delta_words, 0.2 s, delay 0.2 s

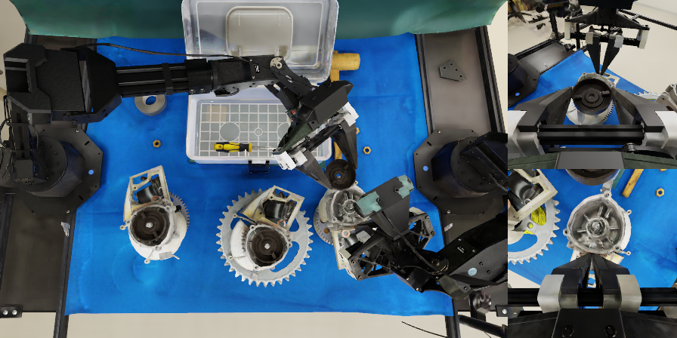R 198 628 16, -21 93 31, 88 4 48, 0. L 148 573 116, 58 33 -75, -78 -6 -63, 52. Camera 784, 0 98 21, 100 0 0

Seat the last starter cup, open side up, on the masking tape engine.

R down 2 away 1 L up 6 near 2 tipaway 0 close 41
